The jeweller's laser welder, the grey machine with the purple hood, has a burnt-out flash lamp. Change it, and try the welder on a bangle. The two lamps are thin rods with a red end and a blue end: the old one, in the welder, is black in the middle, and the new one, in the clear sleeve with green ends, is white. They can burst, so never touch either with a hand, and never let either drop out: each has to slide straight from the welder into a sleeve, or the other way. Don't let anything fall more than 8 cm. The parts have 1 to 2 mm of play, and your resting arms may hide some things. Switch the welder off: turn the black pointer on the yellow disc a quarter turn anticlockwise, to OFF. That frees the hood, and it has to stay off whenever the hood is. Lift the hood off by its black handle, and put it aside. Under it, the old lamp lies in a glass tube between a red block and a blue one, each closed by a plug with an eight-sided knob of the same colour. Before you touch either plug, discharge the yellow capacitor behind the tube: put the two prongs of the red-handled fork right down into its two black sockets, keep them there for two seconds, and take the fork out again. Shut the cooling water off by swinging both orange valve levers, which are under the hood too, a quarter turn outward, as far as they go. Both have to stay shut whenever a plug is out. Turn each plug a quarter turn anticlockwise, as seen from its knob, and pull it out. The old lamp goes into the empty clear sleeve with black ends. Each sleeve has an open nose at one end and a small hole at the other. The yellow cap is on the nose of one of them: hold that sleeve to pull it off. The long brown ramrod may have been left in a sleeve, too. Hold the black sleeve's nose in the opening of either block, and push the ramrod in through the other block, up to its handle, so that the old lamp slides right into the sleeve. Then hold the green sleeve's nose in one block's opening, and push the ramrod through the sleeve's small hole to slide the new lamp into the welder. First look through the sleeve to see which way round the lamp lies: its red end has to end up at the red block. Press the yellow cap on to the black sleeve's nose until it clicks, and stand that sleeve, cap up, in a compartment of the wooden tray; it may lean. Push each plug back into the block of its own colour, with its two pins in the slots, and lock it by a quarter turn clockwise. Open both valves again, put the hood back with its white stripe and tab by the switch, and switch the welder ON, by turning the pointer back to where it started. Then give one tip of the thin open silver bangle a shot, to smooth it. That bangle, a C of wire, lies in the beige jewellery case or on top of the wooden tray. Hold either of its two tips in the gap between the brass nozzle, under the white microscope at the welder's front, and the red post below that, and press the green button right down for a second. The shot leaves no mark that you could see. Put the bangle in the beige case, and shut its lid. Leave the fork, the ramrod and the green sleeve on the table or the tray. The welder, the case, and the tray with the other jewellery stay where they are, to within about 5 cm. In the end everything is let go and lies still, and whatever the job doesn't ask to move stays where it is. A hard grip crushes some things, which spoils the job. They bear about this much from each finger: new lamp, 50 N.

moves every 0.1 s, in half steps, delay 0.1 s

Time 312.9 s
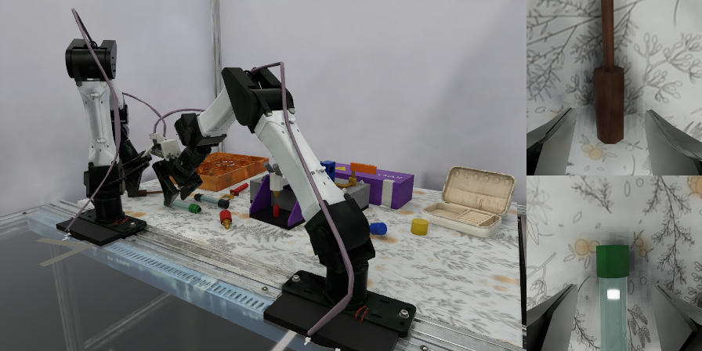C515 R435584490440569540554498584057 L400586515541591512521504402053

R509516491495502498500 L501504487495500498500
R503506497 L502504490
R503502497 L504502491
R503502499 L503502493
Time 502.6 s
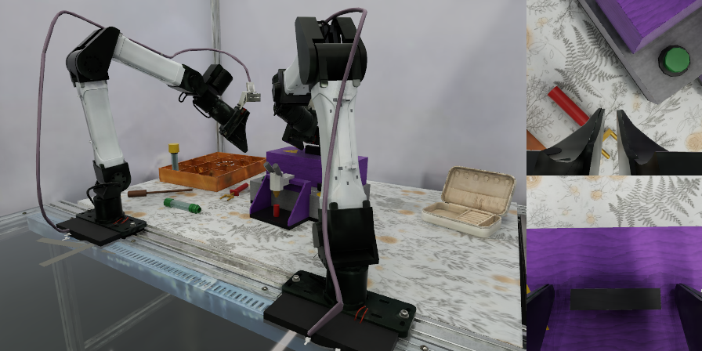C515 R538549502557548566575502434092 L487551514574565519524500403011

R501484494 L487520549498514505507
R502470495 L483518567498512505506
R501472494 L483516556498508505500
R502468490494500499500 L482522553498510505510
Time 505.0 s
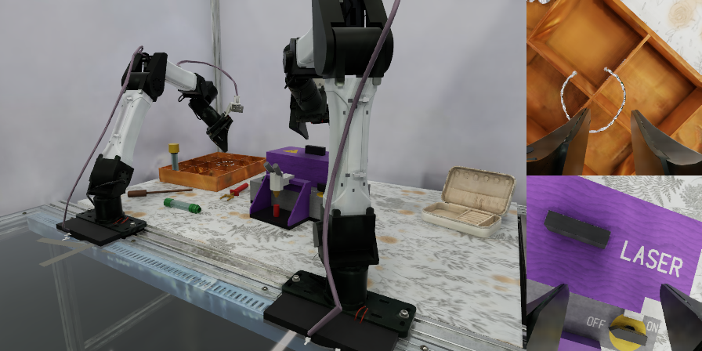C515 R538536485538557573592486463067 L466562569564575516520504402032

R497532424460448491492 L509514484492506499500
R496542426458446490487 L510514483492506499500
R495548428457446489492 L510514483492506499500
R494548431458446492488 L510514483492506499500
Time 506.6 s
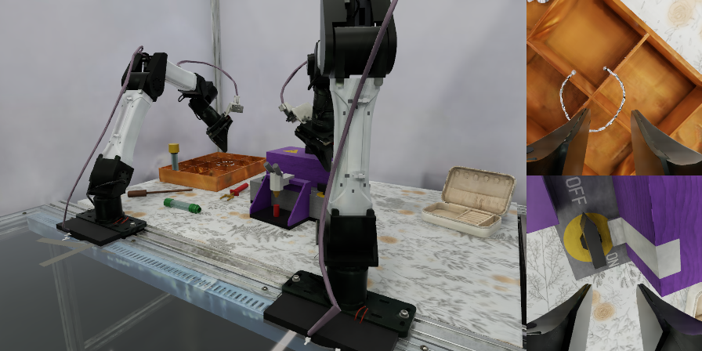C515 R540554465500590544576471558034 L466562569564575516519505402032

R493526481479478504500 L510514483492504499500
R492526483478480505500 L509514484492504499500
R494526484478482505500 L507514484492504499500
R493524481480484506500 L507514484492504499500
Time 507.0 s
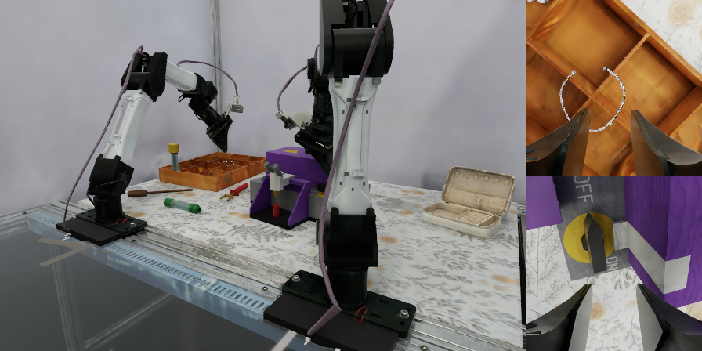C515 R541557465498592539569472567034 L466562569564575516519505402032

R494518480481488507500 L509514484492504499500
R493512477485492509500 L510514483492504499500
R492508479487496509500 L510514483492504499500
R492508479489498510500 L509514484492504499500
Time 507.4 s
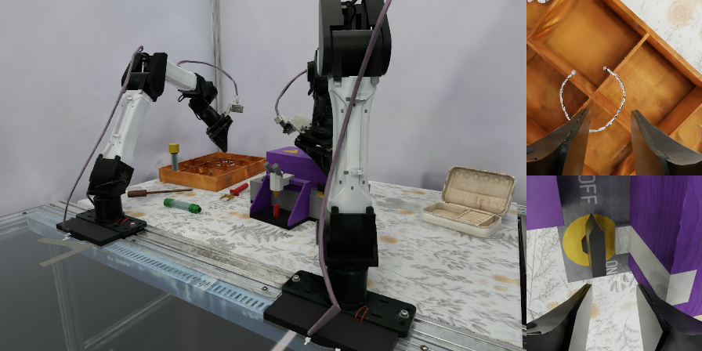C515 R541559465498593536565474572034 L466562569564575516519505402032

R490508478489498510500 L507514484492504499500
R490508478489498510500 L507514484492504499500
R490508478489498510500 L509514484492504499500
R491508476487500509500 L509514484492504499500
R491508476489500510500 L509514484492504499500
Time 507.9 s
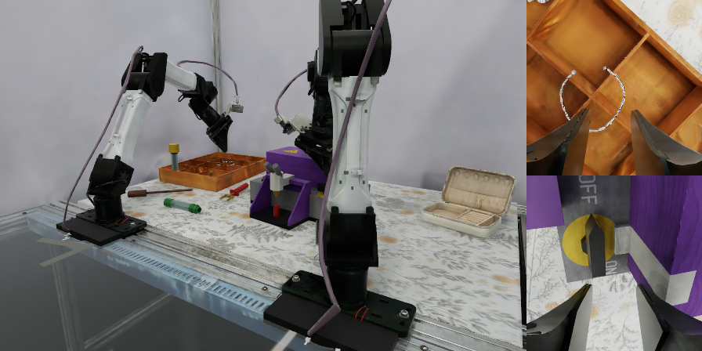C515 R541559465497593536564474572034 L466562569564575516519505402032

R491508476489500510500 L507514484492504499500
R491508476489500510500 L509514484492504499500
R493508477489500510500 L507514484492504499500
R493508477489500510500 L507514485492504499500
R492506479489500510500 L507514485492504499500
R491506481490500508500 L507514485492504499500
R492506483490500507500 L507514485492504499500
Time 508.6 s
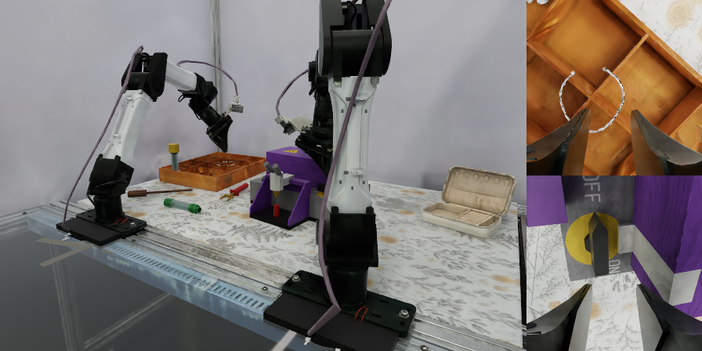C515 R541559465496594535565476572034 L466562569564575516519504402032

R494504484490500507500 L505514485491504500500
R493504486490500507500 L504514486491504500500
R493504486490500507500 L504514491493502501500
R493504486492500507500 L504510495
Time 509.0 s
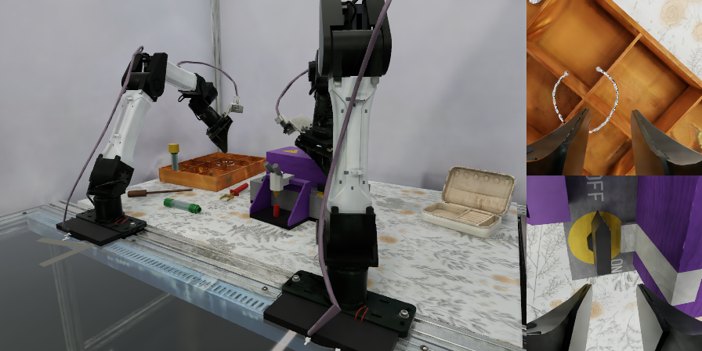C515 R541559464496594535565476572034 L466563568565575513518502402032

R493506486492500507500 L505504498
R493506486492500507500 L505502498
R493506486491500505500 L505502498
R493506486491500505500 L505502498
R493506486491500505500 L504502500
R493506486491500505500 L504502500
R493506486491500505500 L504502500
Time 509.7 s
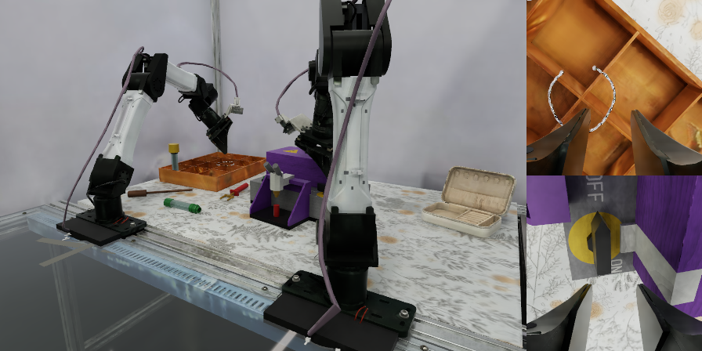C515 R541559464496594535565476573034 L466564567564575513518501402032

R495506487493500506500 L504502500
R495504491496500505500 L504502500
R496502494 L504502500
L505502498
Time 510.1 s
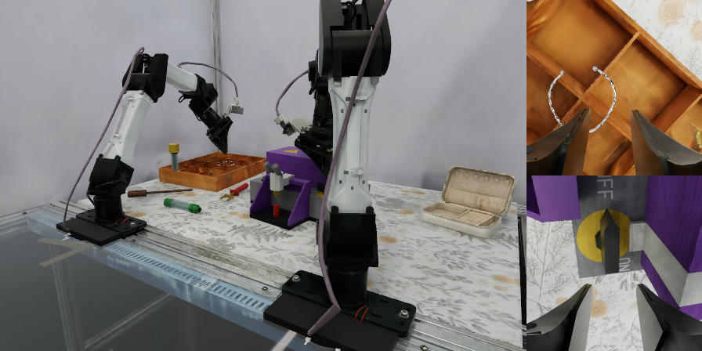C515 R540560463494595532565479573034 L466564567565575512518501402032

L503502497
hold
hold
hold
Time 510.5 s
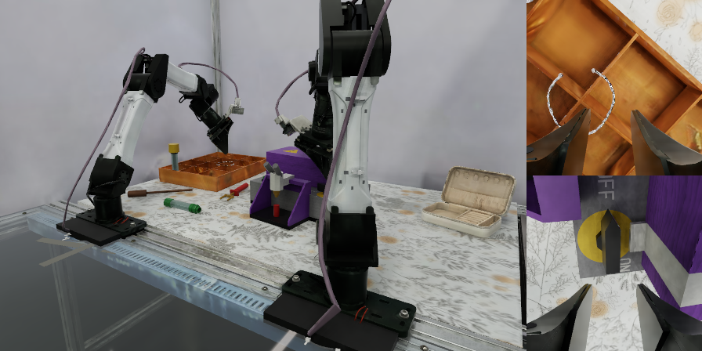C515 R540560463494595532565479573034 L467564567565575512518500402032

hold
R501514503 L501514498499502506493
R501526507 L500526496498504514493
R500536511500500500495 L499530497499504517492
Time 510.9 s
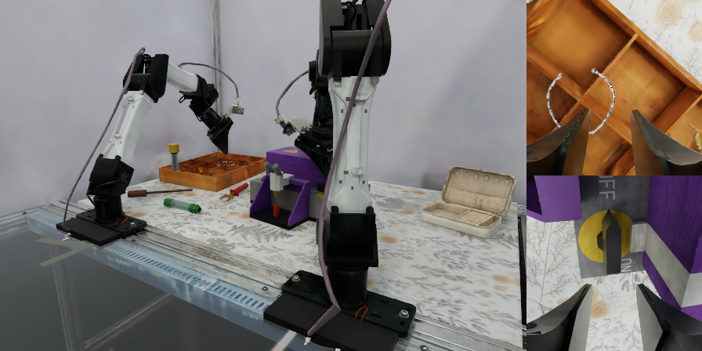C515 R540560463493595532565480573034 L467564567564576511517500402030

R498546514500500500495 L495530498499504517500
R498548514 L488526501502502516494
R496542518 L485522504502500514495
R496536518 L486524507503498512495
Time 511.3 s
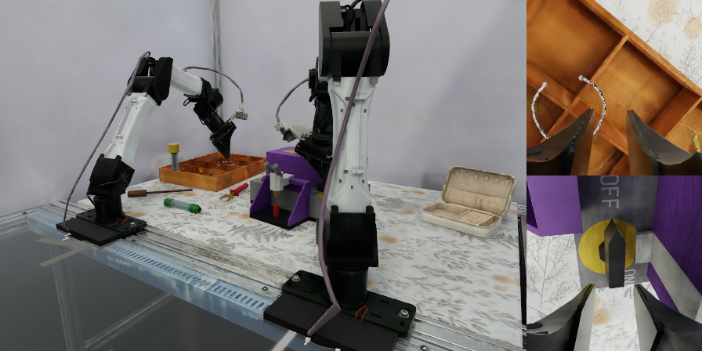C515 R540564463493595530565481574030 L468568566561579508514499401024

R496532518 L488526508504498511500
R495530515 L489526506503498508500
R495524511 L490530507503498508500
R494518508 L489536506503498508500
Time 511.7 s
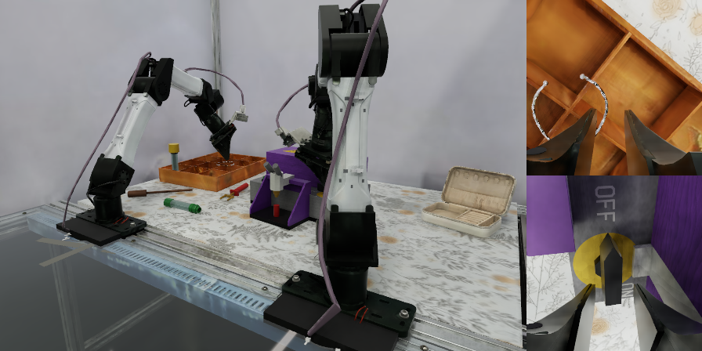C515 R540567465493595531565481574030 L468570566560580508514499401022

R495514506 L489540504501498507500
R496514505 L488536503501498507500
R494514504 L489528504501498507500
R494514504 L489520504503498508500
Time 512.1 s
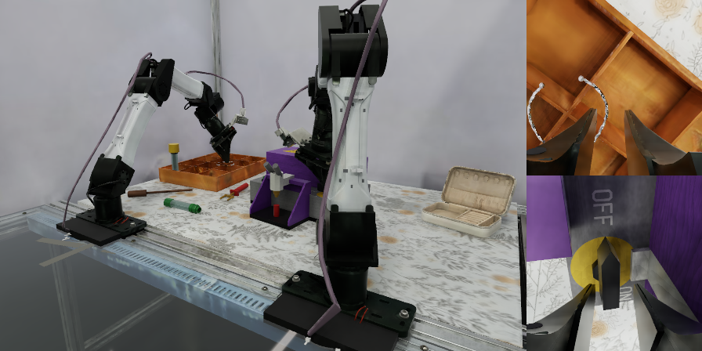C515 R540568466493595531565480573030 L468572566560580508514499401022

R495514502 L489518504503498508500
R495514502 L489518504503498508500
R495514502500500500470 L489518504501498507500
R495514502500500500470 L488518503501498507500
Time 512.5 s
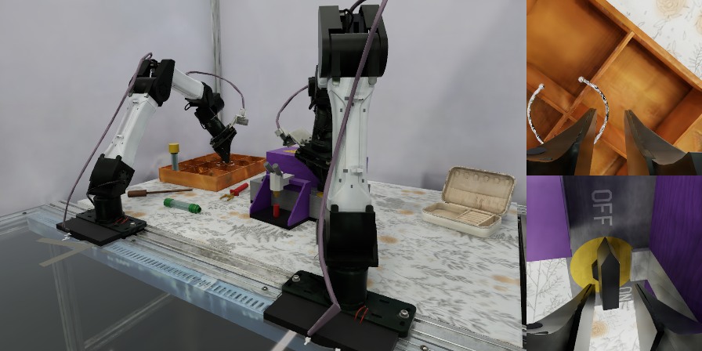C515 R540568466493595531565480573025 L468572566560580508514500401022

R495514502500500500481 L488518503501498507500
R498514505501500498487 L488516503502498505500
R498514505501500498487 L488516503502498505500
R498514505501500498487 L488514503502498505500
R498514505502512501490 L488514501501498507500
R497514507505526504490 L488516501501498507500
R497514507505538509490 L488516501501498507500
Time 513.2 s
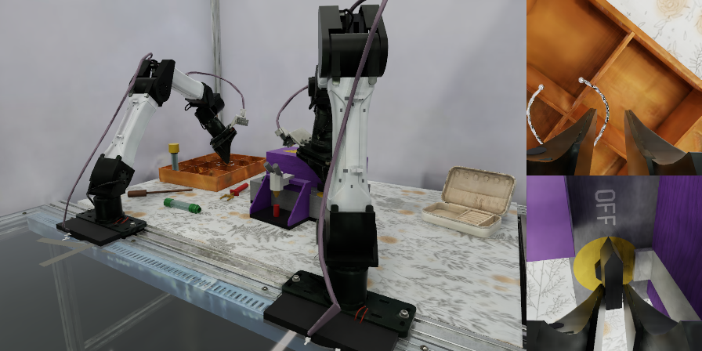C515 R540568465493595531566481572014 L468573566559580508514500401022

R497514507507546510490 L488514503501498507500
R497514507508548512490 L488514503501498507500
R497514507508550512490 L488514503501498507500
R499514508509552513490 L488514503501498507500
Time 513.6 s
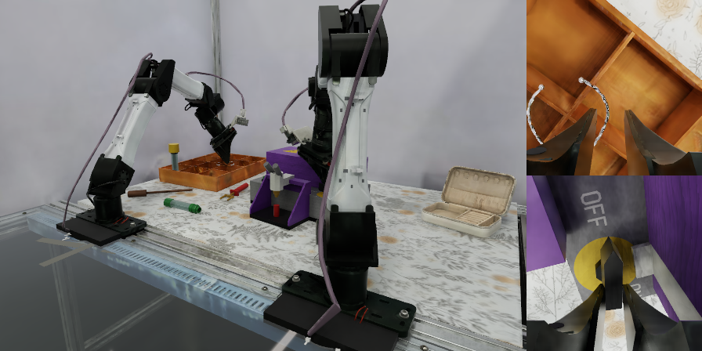C515 R540568465495594533579483559014 L468573566559580508514500401022

R499514508509554513490 L488514503501498507500
R499514508509554513490 L490514502502498505500
R499514508509554513490 L491512500
R499514508509554513490 L494510499
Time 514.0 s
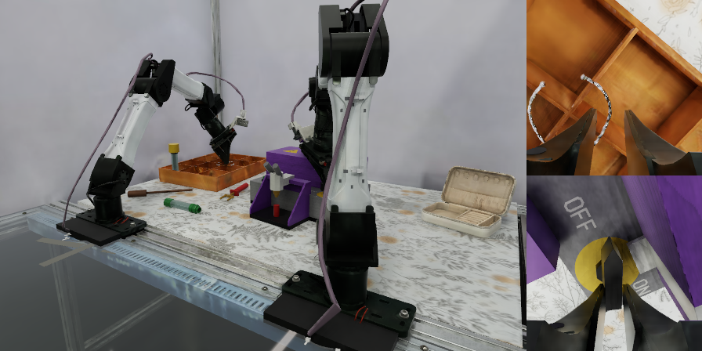C515 R540568465499593536591486540014 L467574567558581509514500401022

R499514508510554511490 L497504501
R499514508508554510490
R500516509508554510490
R500516509509554509490
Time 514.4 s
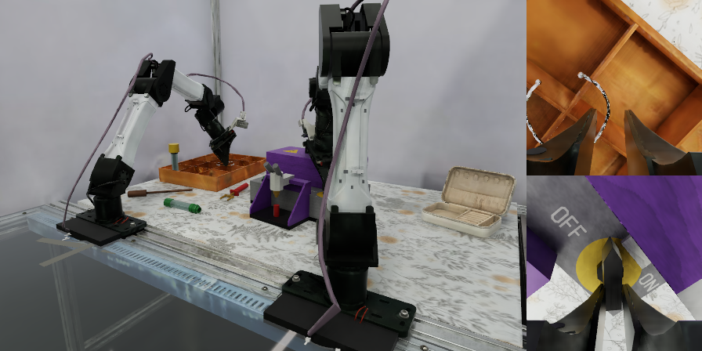C515 R540568466503592538598490518013 L467575566557582508514500401022

R501516507507554508490
R501514507508554506490
R501516507506554505490
R501516507507556503490
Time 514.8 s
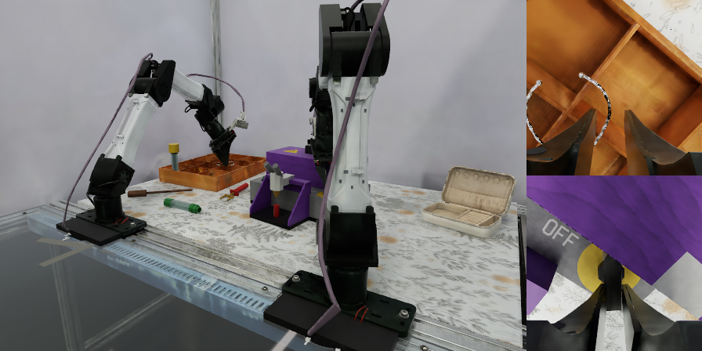C515 R540567466507592538600494494013 L467575566557582509515500401022

R504514506507556503490 L499496502
R504514506506556501490 L500496500
R504514506505554498490 L498496499
R504514506505554498490 L498494499
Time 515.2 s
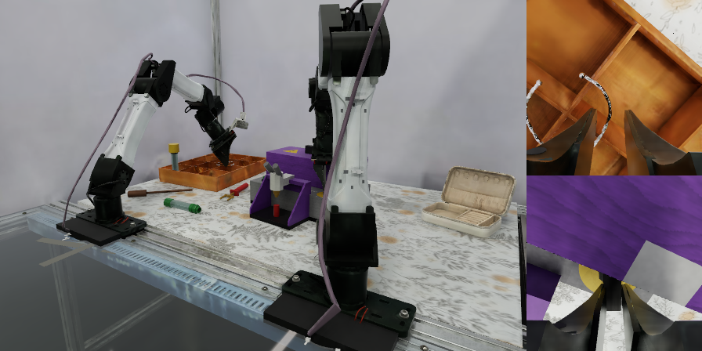C515 R540567466513592537596498471012 L467575567557582509515501401022

R504514506503554497490 L500494500
R506514505503554497490 L499492502
R506514505503556499490 L499492502
R506514505503556499490 L499492502
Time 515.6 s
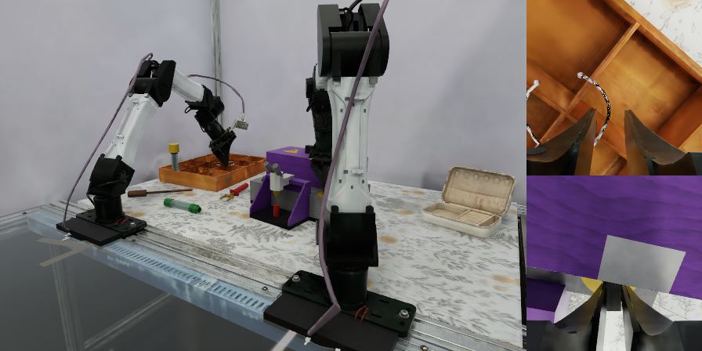C515 R540567466520591535587500450012 L467576566557582509515500401022

R505514504503558499490 L499492502
R505514504501546498490 L499492502
R505514504501532498490 L500492500
R505514504501520498490 L500492500
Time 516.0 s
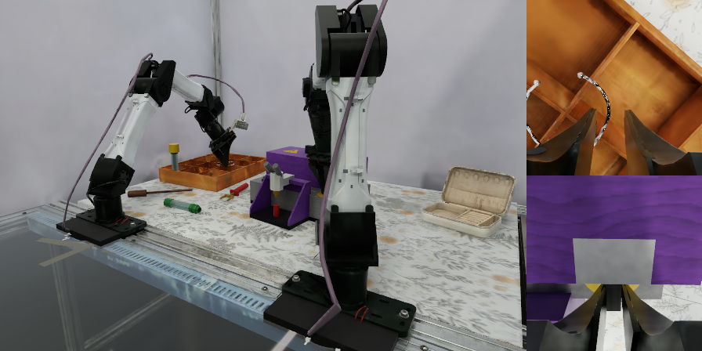C515 R540567466527591531575500434012 L467576566557582509515500401022

R502514505501514498490 L500492500
R502514505501514498490 L500492500
R502514505501514498490 L500492500
R502514505501514498490 L500492500
R502514505501514498490 L499492502
R502514505501514498490 L499492502
R503514503501514498490 L500494500
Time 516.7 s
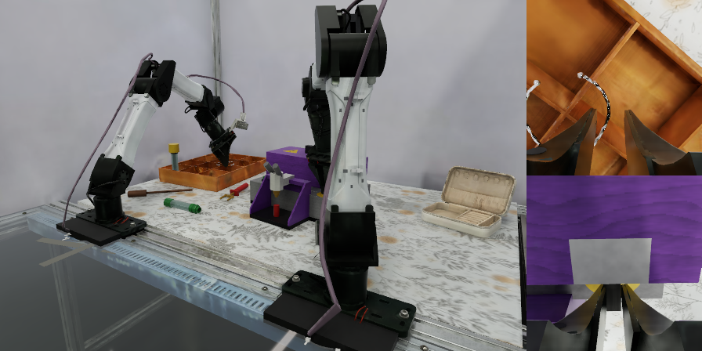C515 R540567466527591530574500433012 L467576566557582509515500401022

R503514503501514498490 L500494500
R505514504501514498490 L500494500
R505514504501514498490 L500494500
R505514504501514498490 L500492500
R503514503501514498490 L500494500
R502514505501514498514 L499498502
R503514503501514498514 L499502502
R498498499501510498513 L499506502
R496476494502500496500 L499508502
R495458491504494495500 L499510502
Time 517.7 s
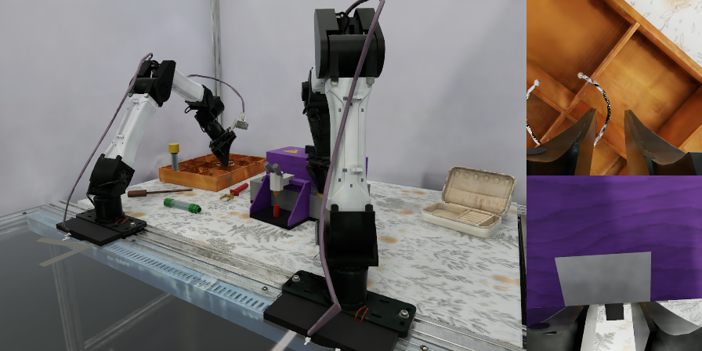C515 R540570466527592527571500429025 L467576566557582509515500401022

R495458491504494495500 L499508502
R494448493505492494500 L499508502
R494444495507492494500 L499508502
R494440495507492494500 L500510500
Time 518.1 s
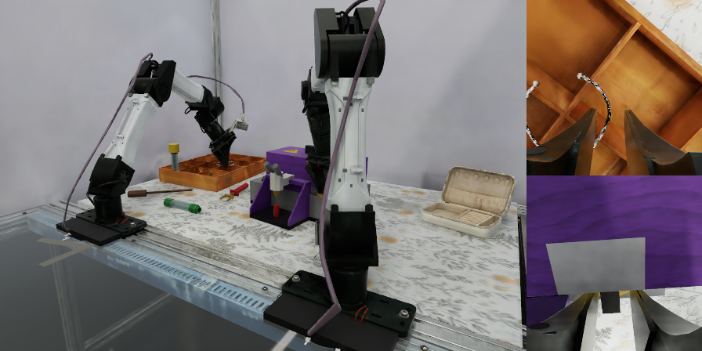C515 R540569465527593526571499429025 L467576566557582509515501401022

R494442493507490494500 L500508500
R495444491507490494500 L499508502
R495446491507490494500 L499508502
R495450491507490494500 L499508502
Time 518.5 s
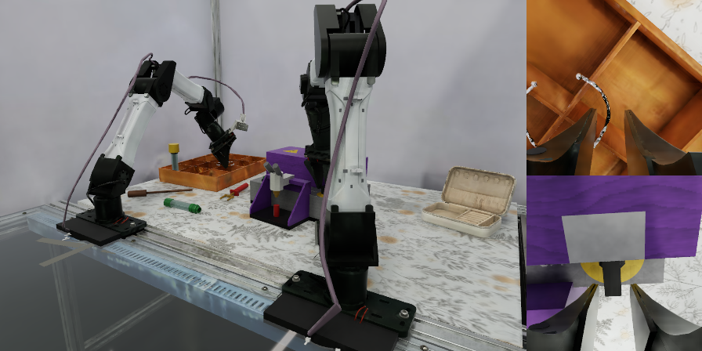C515 R539566464527592527571499430025 L467577566557582509515501401022

R496454494507490494500 L500508500
R497458497507490494500 L500508500
R499462497507492494500 L499506502
R498464499507492494500 L499506502
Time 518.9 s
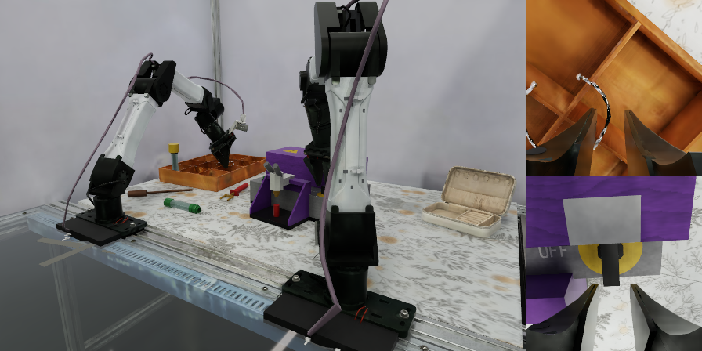C515 R538564463527592527572500431025 L467577566557582509515501401022

R498464499507492494500 L499506502
R498464499507492494500 L500506500
R500464500507492494500 L500506500
R500464500507492494500 L500506500
R500466500506494496500 L499506502
R502472501504494495500 L499506502
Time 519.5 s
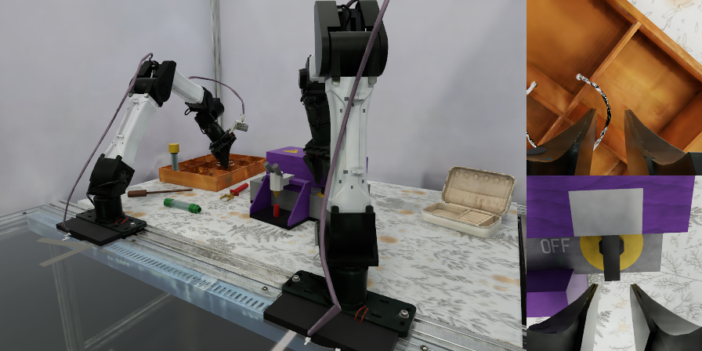C515 R538563463527592529573500431025 L467577566557582509515501401022

R503478499502494495500 L499504502
R503480499504494495500 L500504500
R502480501504496495500 L500504500
R502480501504496495500 L500506500
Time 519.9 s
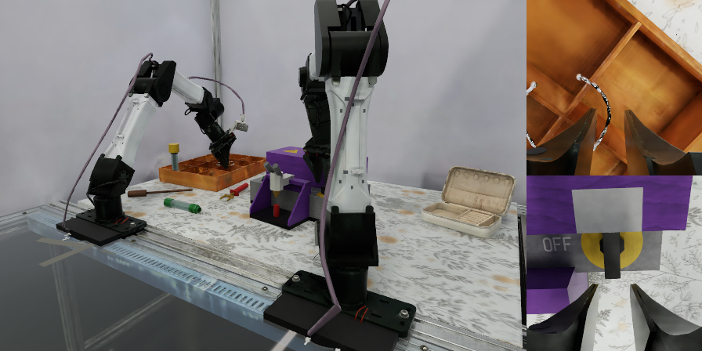C515 R538562463527592529573500432025 L467577566557582509515501401022

R502480501504496495500 L500506500
R502480501504496495500 L500504500
R502480501504496495500 L500504500
R502480501504496495500 L500504500
R502482501503496497500 L500504500
R502484501 L500504500
R504492500 L500504500
R505498498 L500504500
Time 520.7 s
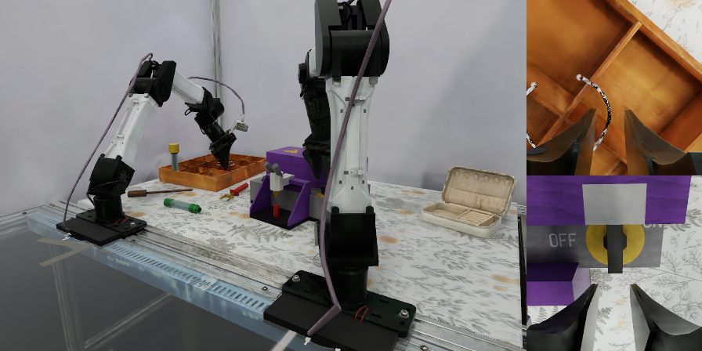C515 R538560464527591531574501433025 L467577566557581509515501401022

R503500497
R503500497
R503500497
R504500500
R504500500
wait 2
R504500500
hold
L500502500499500502478
L500502500500500500478
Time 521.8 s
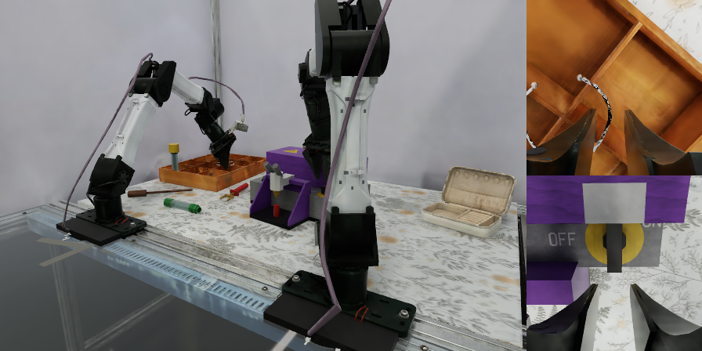C515 R538560463527591531575501434025 L467578567557581509515501401018

L500502500500500500486
hold
hold
hold
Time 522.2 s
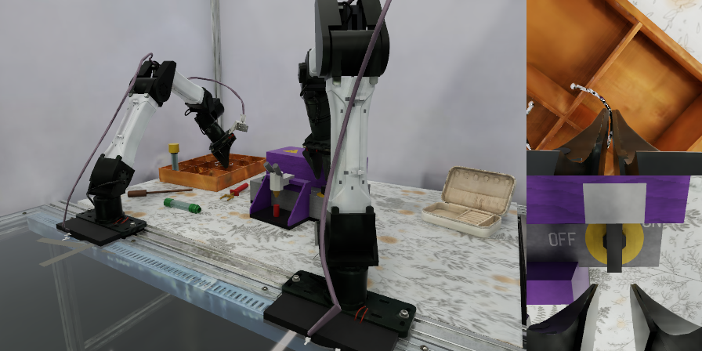C515 R538560463527591531575501434025 L467578567557581509514501401004

L498492499
L498484499
L498468499
L499454497
L499440497
L502428501
L502424501
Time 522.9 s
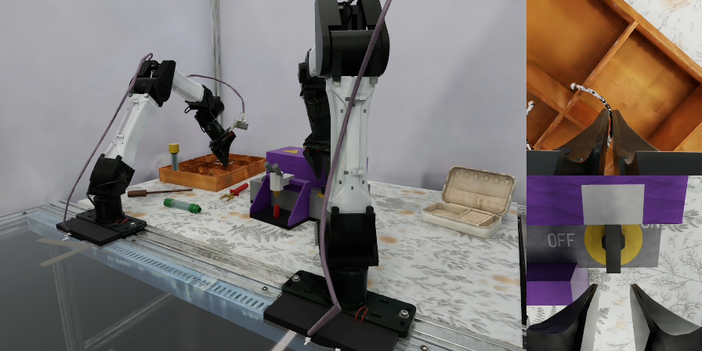C515 R538560463527591531575500433025 L467575566557582508514500401004

L501422498
L499438497
L498454495
L496468494
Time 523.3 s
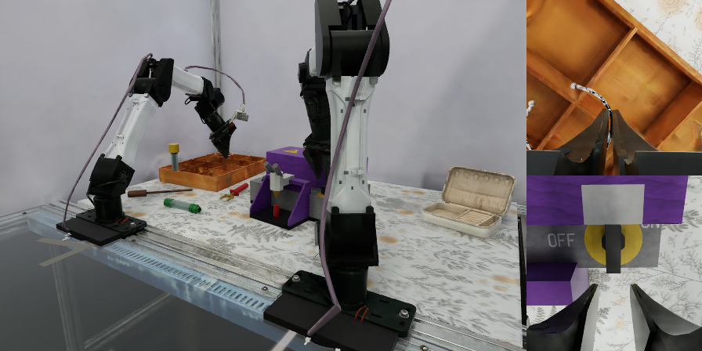C515 R538560463527591531575500433025 L467568567557582509514501401004

L497472497
L498470499
L500470500
L501470503
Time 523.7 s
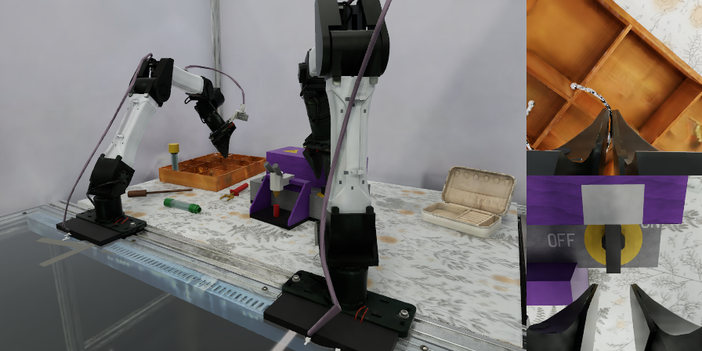C515 R538560463527591531575500433025 L467568566557582508514499401004

L501470503
L501468503
L501468503
L501470503
L501468503
L501468503
L501468503
L501468503
L501468503
L501468503
L501470503
L500474504
L501478503
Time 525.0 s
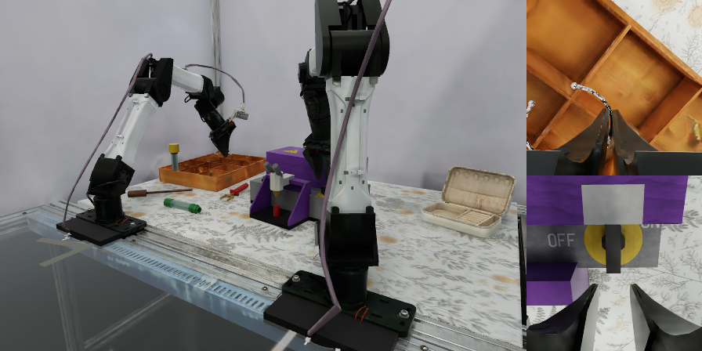C515 R538560463527591531575500433025 L467567566557582508514499401004

L499482502
L499484502
L499486502
L499486502
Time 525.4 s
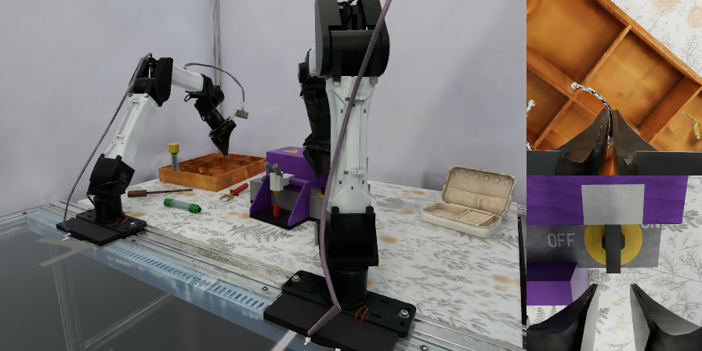C515 R538560463527591531575500433025 L467566566557582508514500401004

R487480514501494498496 L490484474508504497496
R474458528503490499500 L481484445511506494496
R464442541505484498500 L473484420517510492496
R469462530501486498500 L486484443518508490496
R467478525495484498493 L495492454518510489496
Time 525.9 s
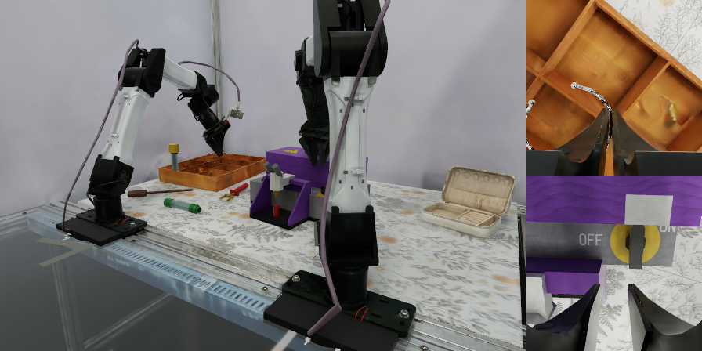C515 R534551469526589538577504437022 L462564556557582508513501401004

R464484526493484497493 L500508452516512490496
R454476538495480496495 L494526425510514492496
R460482530495482496500 L499518438508512493496
R457490531495480496494 L508508440511514490496
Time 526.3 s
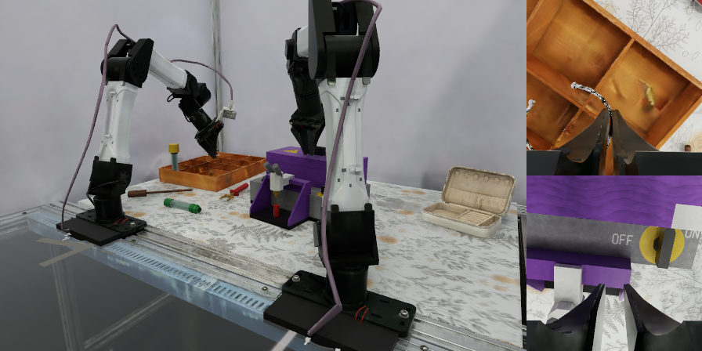C515 R529545475524588541582504443015 L458564546558580511509507401004

R456500535495478496494 L510508439511514490496
R445504548495474496500 L505522417506514492496
R454508538495478496500 L506520433503512493496
R452516542497478497500 L510516434504512491496
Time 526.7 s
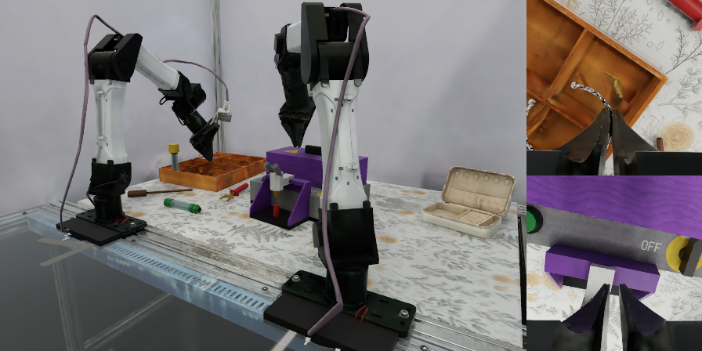C515 R522542482521587544588503452008 L457565536560579512505512401004

R453524545499478497500 L511518432504512491496
R445526559503474499500 L507528411502514495496
R452526548503478499500 L508522429501512494496
R451538550504478502500 L511518432502512495496
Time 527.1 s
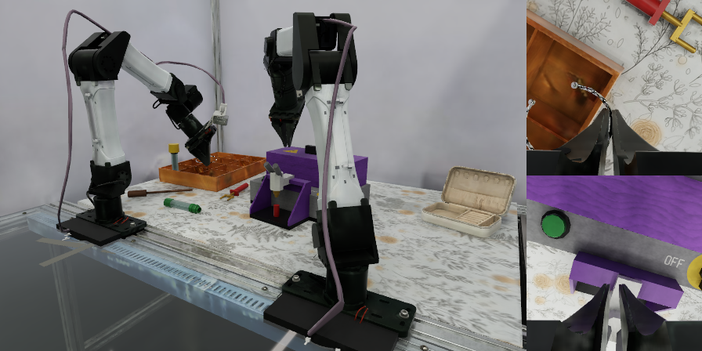C515 R516544488519587546592501461008 L457566524562577511499515401004

R449544554505478502500 L511522432502510495496
R442550566509476504500 L510532410500512496496
R447542559509480504500 L509528427500510496496
R450548548505480504500 L511524432500508496496
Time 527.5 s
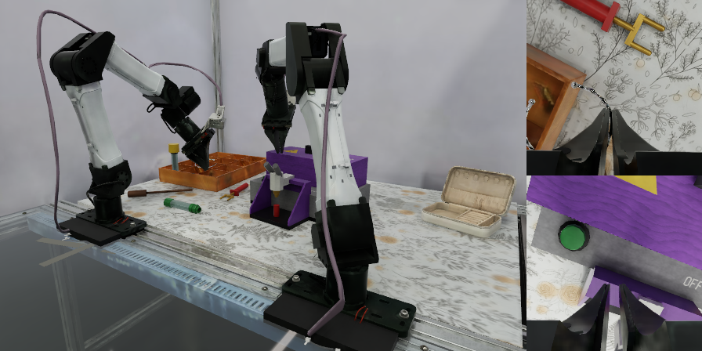C515 R511550493516587547595499469008 L458567513565575509492518402004

R454548538503482503500 L513526433500506496496
R457552537500482504500 L514532416499506497496
R462546531500484504500 L512528431
R468534523502488505500 L515524439501502498496
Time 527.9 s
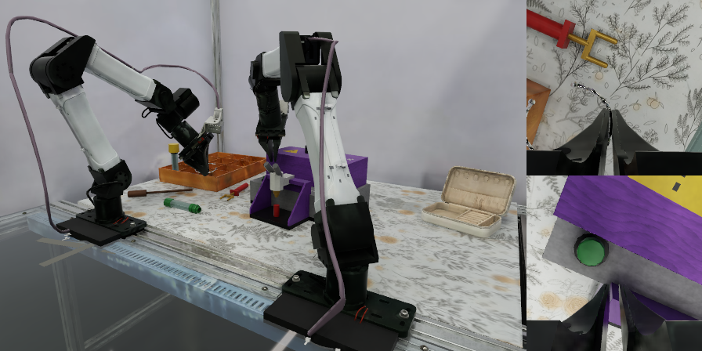C515 R506556497515587547597497475008 L459568500568573506485521403004

R475518517504492506500 L518526440501502498496
R480506515506494507500 L519534423501504498496
R482508511504494506500 L516528439
R482508510504494506500 L520526446499498497496
